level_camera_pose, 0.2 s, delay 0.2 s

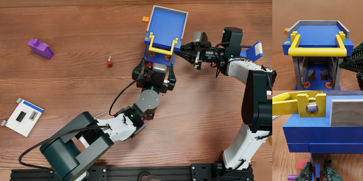R 157 757 416, -96 17 24, 24 0 97, 12. L 72 707 341, 24 6 97, 97 2 -24, 89. Camera 899, 0 95 33, 100 0 0
R539689354404517524524500597012 L518677335524506597597502476089

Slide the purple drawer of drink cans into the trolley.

R540689355404517524524499597002 L508678335524506597597502476090
